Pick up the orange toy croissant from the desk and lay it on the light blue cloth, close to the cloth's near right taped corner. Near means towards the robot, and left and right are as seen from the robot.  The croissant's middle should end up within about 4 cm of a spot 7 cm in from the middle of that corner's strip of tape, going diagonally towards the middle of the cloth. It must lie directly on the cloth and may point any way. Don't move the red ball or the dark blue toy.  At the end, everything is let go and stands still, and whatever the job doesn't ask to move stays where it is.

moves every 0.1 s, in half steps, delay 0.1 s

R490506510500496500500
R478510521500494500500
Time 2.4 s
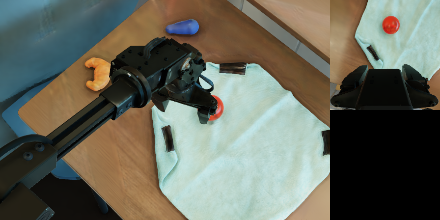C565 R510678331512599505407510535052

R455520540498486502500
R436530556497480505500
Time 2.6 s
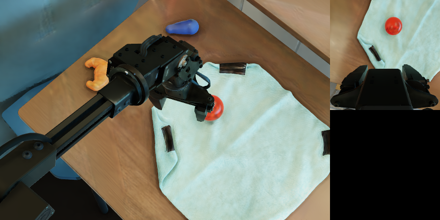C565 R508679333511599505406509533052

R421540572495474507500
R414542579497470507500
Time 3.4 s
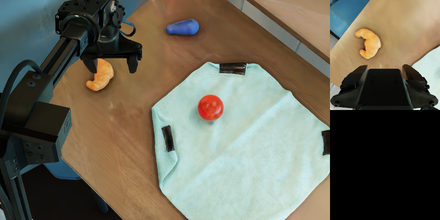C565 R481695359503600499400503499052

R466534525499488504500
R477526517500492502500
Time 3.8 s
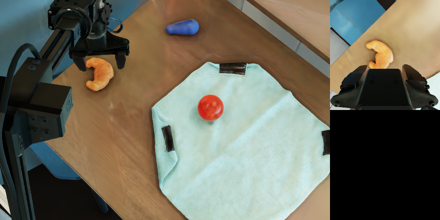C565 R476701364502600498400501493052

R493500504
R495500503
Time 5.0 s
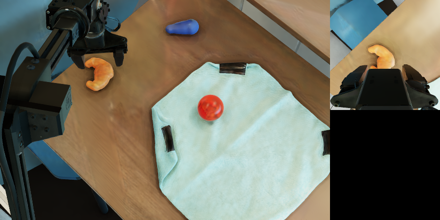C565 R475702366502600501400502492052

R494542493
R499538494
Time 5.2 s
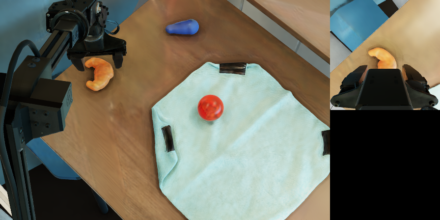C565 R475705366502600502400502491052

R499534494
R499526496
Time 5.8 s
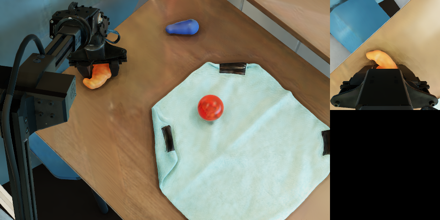C565 R474711366502600501400502491035

R499504494498500500467
R499504496498500500468
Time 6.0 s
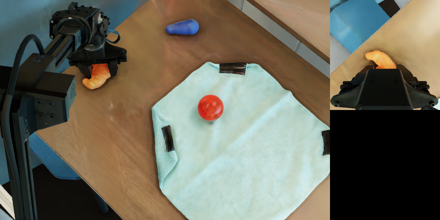C565 R474711366501600501400502491032

R501504496498502500468
R499504496
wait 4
R500484498498500500504
R500466498
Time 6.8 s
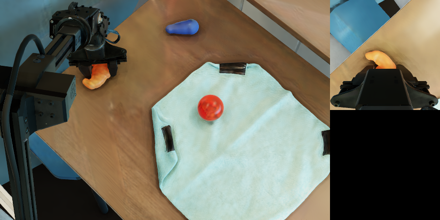C565 R474711366501600501400502491032

R518438486
R534416475
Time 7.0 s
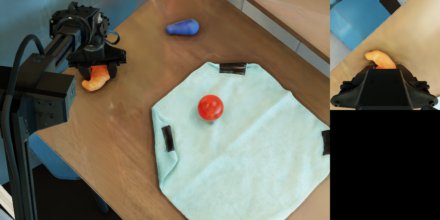C565 R474710364501600498400501491032

R564426454506500499500
R592450434506504499500
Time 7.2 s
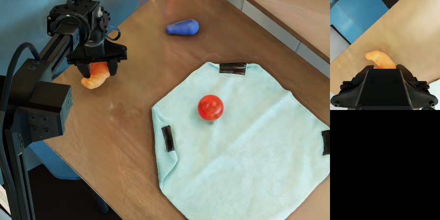C565 R476703361501600498401501488032

R606472419502508500500
R606482419504508497500
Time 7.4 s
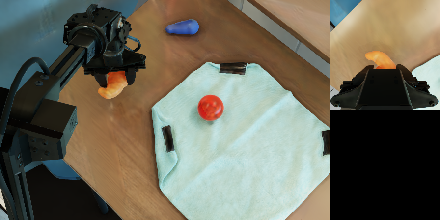C565 R485700354500600498401500487032

R605486417504508497500
R605488417502506498500
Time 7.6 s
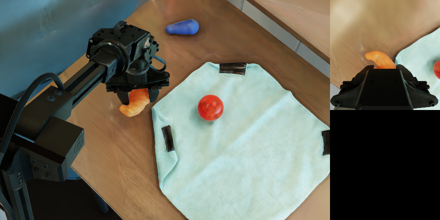C565 R494699345499600497401499488032

R607488416504508497500
R607488414504510497500
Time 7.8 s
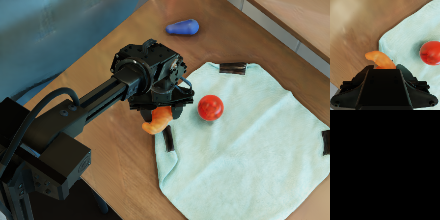C565 R504699337499600497401499487032

R606490413502508498500
R605490415502508498500
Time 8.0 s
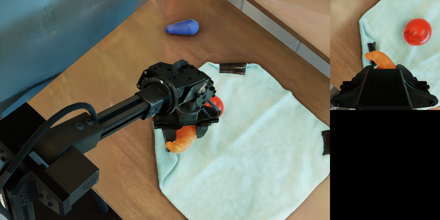C565 R513699329499600498401498487032

R592504422502510498500
R581514430501508496500
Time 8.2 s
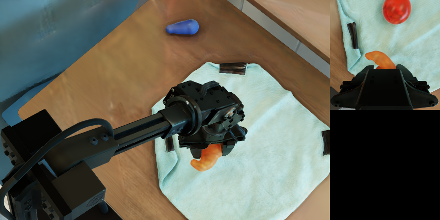C565 R522698321500600499401500488032

R560534447
R547544462
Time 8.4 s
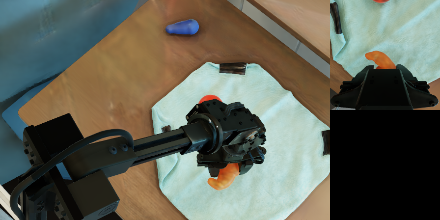C565 R528701315499600499401499489032

R528544476
R516540487
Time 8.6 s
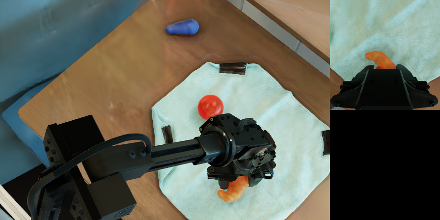C565 R532706312500600499400499490032

R511526494
R507516496
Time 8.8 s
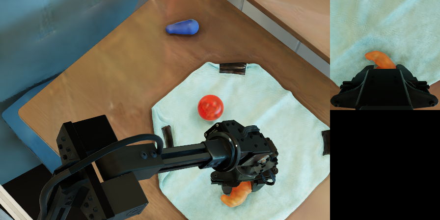C565 R533709312500600499400500490032

R507504496
R507498496
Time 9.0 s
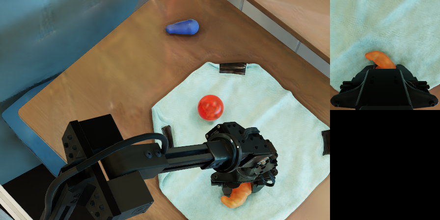C565 R533711312500600499400500490032

R507498496
R508496498
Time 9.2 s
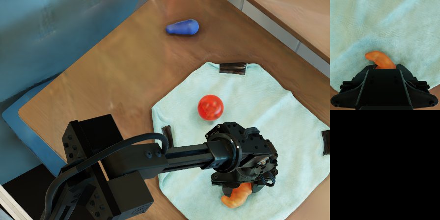C565 R533711312501600499400501491032

R507496496
R507496496
R505498497
R506498499
R504498499
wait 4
R500500500500500502520
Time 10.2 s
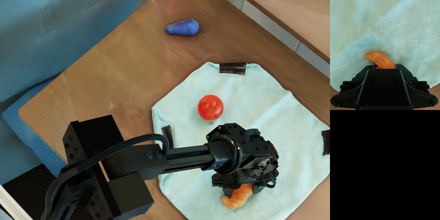C565 R533711312501600499400501491032

R500502500500500502520
R498500500500500500512
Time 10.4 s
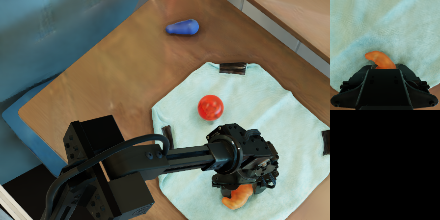C565 R533711311500600499400500490044

hold
hold
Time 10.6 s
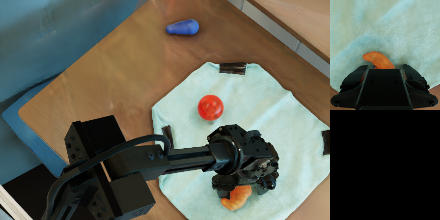C565 R533711311500600499400500491051

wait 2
R500482502
R500468500
R500444500
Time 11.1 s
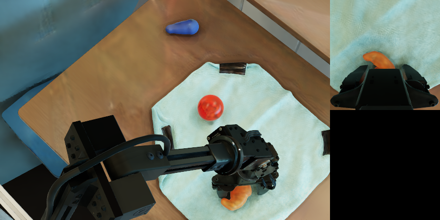C565 R533711311500600499400499491051

R502420502
R505420503
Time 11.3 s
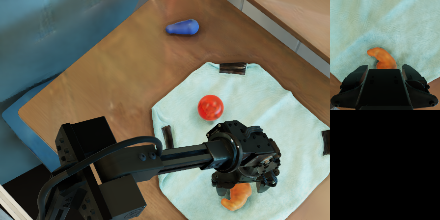C565 R533705311498600499400498491051

R504430501
R502450502
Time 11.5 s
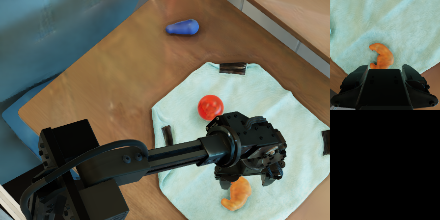C565 R533697311499600499400499491051

R502462502
R500480500
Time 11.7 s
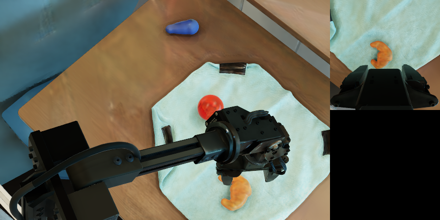C565 R533693311500600499400500491051

R500492502
hold
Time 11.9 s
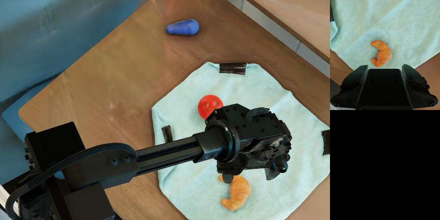C565 R533692311500600500400500491051

hold
hold
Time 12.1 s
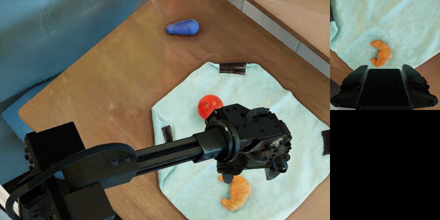C565 R533692311500600500400500491051

hold
hold
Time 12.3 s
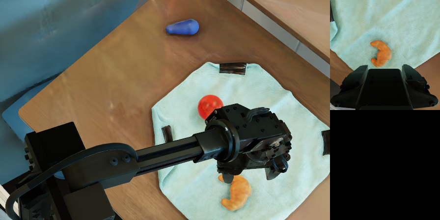C565 R534692311500600500400500491051

hold
hold
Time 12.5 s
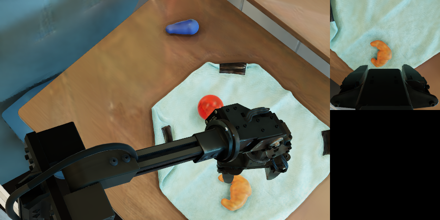C565 R534692311500600500400500491051

hold
hold
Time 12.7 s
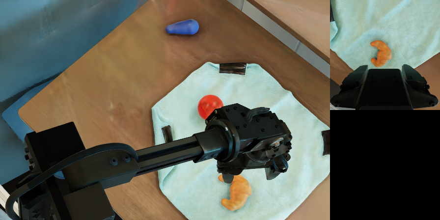C565 R534691311500600500400500491051

hold
hold
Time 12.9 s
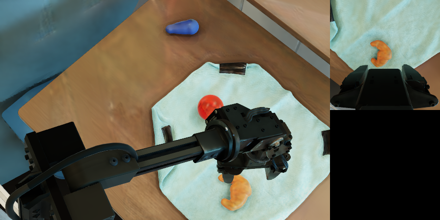C565 R534691311500600500400500491051

hold
hold
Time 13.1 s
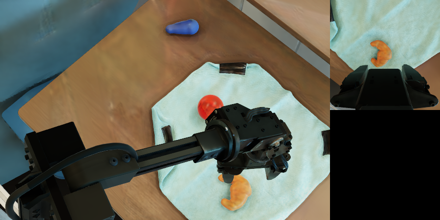C565 R534691311500600500400500491051

done
